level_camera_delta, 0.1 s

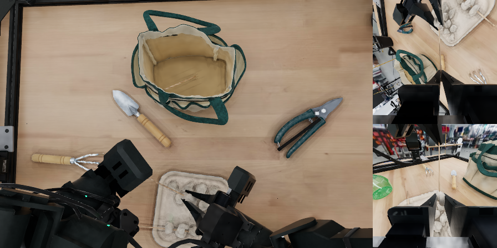R -44 631 -60, -79 41 45, 49 0 87, 11. L -140 551 -7, 37 85 38, -71 52 -48, 1. Camera 706, -8 99 12, 100 8 0

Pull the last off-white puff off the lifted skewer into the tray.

R511509494500500500494 L500500500500500500499
